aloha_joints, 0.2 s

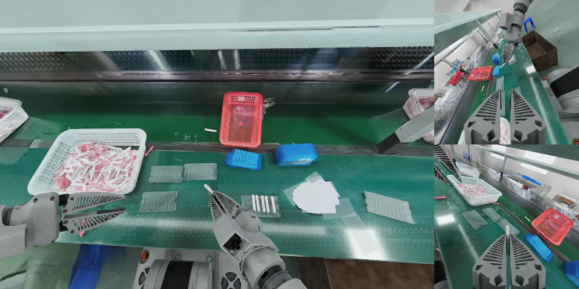R joints -101 -41 4 -144 7 -43 24, 464 -133 107, 70 46 -55, 67 -67 30, 6. L joints 100 68 -14 -126 -13 -5 -45, 420 113 165, 37 -75 -55, -83 0 -56, 26. Camera 332 -165 611, 53 6 -85, 5 -100 -4
[1.752, 1.183, -0.250, -2.192, -0.220, -0.094, -0.786, 0.22, -1.764, -0.715, 0.077, -2.521, 0.125, -0.744, 0.422, 0.05]

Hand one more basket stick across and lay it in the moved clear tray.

[1.746, 1.161, -0.250, -2.196, -0.212, -0.090, -0.810, 0.22, -1.800, -0.559, 0.099, -2.599, 0.157, -0.932, 0.307, 0.00]
